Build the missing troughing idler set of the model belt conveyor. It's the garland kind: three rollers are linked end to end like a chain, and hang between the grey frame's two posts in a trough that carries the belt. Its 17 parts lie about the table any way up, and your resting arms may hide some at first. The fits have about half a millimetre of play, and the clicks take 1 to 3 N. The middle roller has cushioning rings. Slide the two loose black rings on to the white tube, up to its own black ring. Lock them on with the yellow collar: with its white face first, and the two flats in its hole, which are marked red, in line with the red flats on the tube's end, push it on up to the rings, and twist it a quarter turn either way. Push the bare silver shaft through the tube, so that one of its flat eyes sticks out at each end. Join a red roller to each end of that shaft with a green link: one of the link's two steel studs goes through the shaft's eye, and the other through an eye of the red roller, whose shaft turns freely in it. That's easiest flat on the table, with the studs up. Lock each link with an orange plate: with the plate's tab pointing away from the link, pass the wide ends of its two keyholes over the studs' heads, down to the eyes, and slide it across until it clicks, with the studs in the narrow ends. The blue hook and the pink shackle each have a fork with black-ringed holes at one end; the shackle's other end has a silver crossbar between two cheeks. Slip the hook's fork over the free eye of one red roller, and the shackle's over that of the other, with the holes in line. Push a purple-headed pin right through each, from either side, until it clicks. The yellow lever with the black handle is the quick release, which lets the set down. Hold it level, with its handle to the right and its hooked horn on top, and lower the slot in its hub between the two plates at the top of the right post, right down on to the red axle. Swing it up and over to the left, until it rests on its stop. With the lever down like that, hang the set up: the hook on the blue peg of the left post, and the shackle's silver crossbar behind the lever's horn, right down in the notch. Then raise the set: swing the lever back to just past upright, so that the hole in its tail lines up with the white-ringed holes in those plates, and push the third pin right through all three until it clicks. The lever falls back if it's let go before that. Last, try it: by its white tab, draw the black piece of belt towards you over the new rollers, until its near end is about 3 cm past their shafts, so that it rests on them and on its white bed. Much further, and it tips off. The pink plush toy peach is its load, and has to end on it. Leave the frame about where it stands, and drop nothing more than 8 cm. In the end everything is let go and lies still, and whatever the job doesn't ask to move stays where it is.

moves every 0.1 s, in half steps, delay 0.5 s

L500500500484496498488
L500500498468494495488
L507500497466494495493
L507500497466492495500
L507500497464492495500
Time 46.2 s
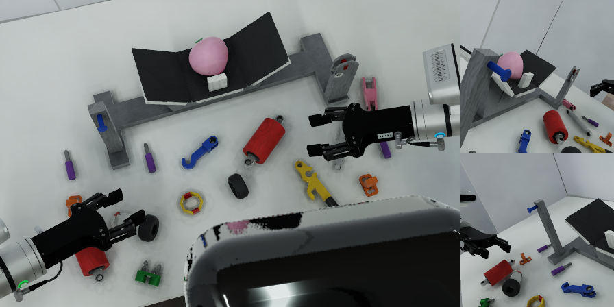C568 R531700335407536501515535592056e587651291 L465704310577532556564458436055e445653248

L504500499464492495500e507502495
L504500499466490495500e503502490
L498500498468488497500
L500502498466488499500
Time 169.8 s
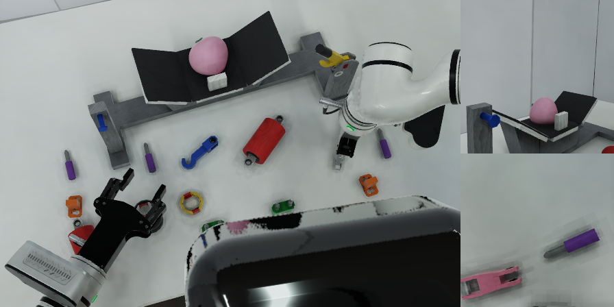C568 R549728347506598520475521405000e591624318 L470702319545517587589500454047e423642223

R490500502
R490500500
R496500499
hold
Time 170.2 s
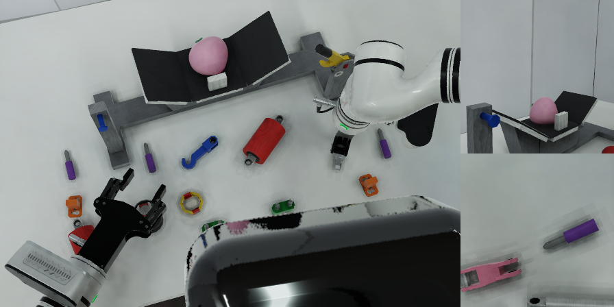C568 R547728347506598520475521405000e589624318 L470702319545517587589500454047e423642223

hold
hold
R500488498
R498474498
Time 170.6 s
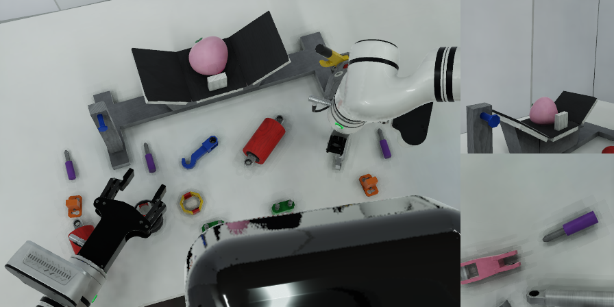C568 R546728348506598520475521405000e588624319 L470702319545517587589500454048e423642223

R496460489
R495454477
R498474486
R502492498
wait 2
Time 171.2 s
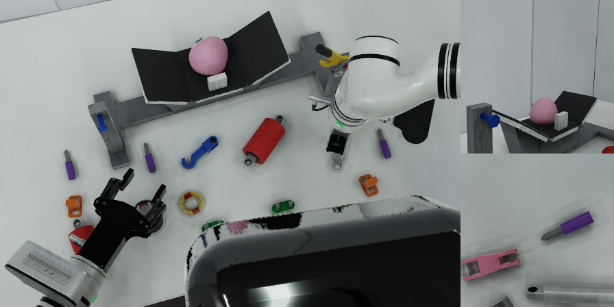C568 R545723346506598520475521405000e588622319 L470702319545517587589500454048e423642223

hold
R517514509
R534526515502500502500
R539532512
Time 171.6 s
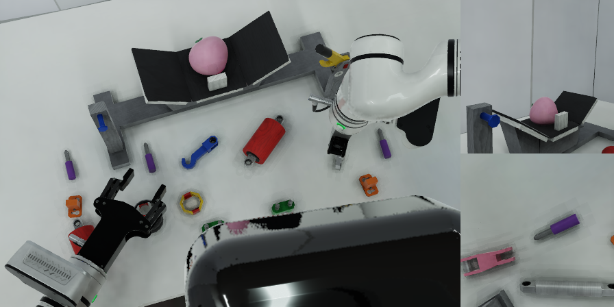C568 R545720344506598520475521405000e590620320 L470702319545517587589500454048e423642223

R529532508
R512520504
R502512498
R498512498
R500514498
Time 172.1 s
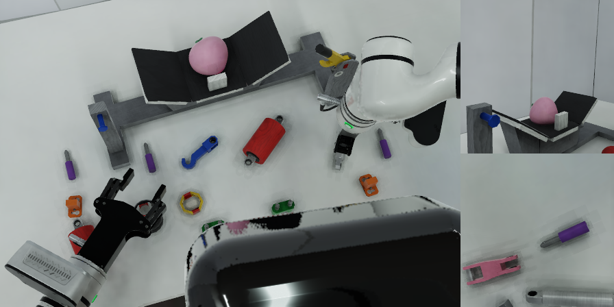C568 R550724346505598521475521406000e592621319 L470702319545517587589500454048e423642223

R500510498
R496506497
R494506499
R492504501
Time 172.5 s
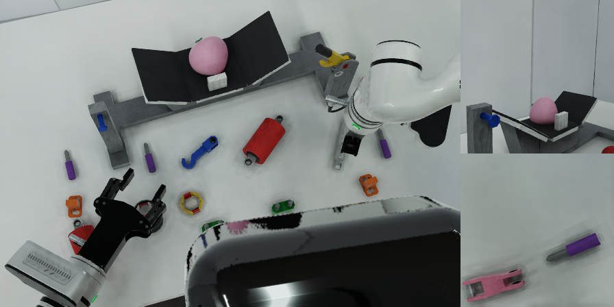C568 R551727347505598521475521406000e593623317 L470702319545517587589500454048e423642223

R488502502
R490502502
R490502500
R490502500
